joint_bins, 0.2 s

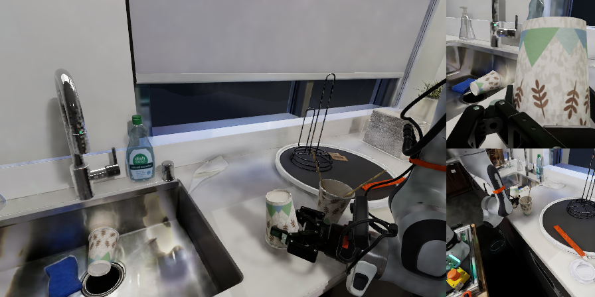R joints 16 29 -1 -153 154 89 -3, 483 245 64, 77 64 -2, 64 -77 2, 75. Camera 134 551 446, 84 -36 -41, -37 -93 6

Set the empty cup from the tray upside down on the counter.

119 131 135 130 125 129 124 103
